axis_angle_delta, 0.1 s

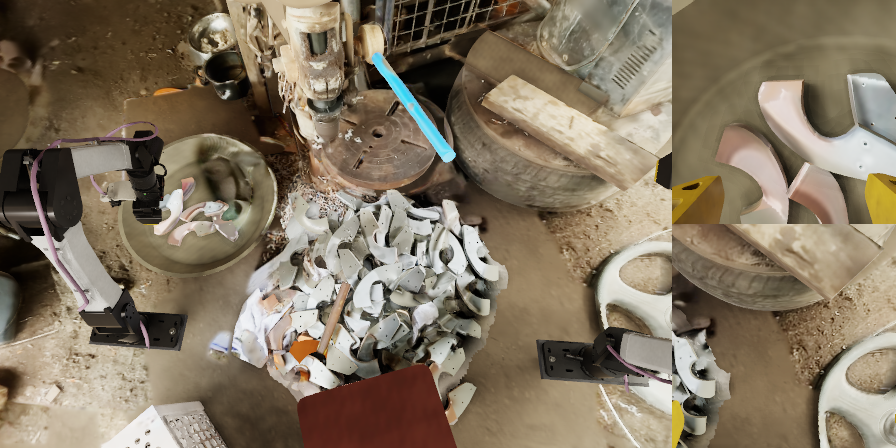R 280 -544 463, 50 -2 -87, -1 -100 2, 94. L 321 568 121, -9 29 -95, 97 23 -3, 63. Camera -81 0 1021, 39 7 -92, 7 -100 -4

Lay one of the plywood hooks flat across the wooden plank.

left position: 0.0 0.1 -0.2; rotation: 0.52 -0.73 -0.45 0.3; gripper: 6.2
